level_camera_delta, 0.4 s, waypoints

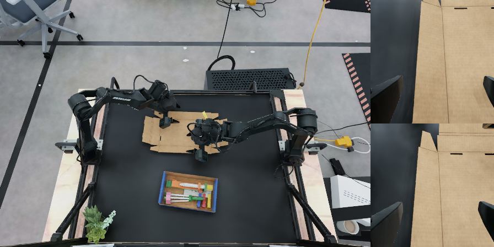R 15 961 346, -77 63 2, 3 0 100, 74. L -40 980 505, 74 67 -3, -5 0 -100, 80. Camera 1025, 0 91 42, 100 0 0

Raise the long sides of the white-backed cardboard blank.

R480514495500500499499 L509520501500500500500
